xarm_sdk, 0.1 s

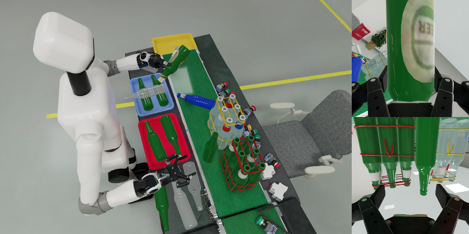R 387 -304 230, 98 20 0, -20 98 0, 88. L 425 253 299, 61 -75 26, -56 -18 81, 67. Camera 227 -661 1215, 13 53 -84, 97 -23 0
right.set_servo_cartesian([387.2, -304.1, 230.1, 93.1, 89.9, 104.4])
right.set_gripper_position(844)
left.set_servo_cartesian([425.1, 252.8, 298.7, 72.4, -31.7, 48.8])
left.set_gripper_position(641)

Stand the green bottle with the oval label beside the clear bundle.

right.set_servo_cartesian([387.3, -303.8, 229.9, 90.8, 89.9, 102.1])
right.set_gripper_position(850)
left.set_servo_cartesian([413.2, 234.1, 311.0, 75.2, -14.9, 38.0])
left.set_gripper_position(242)
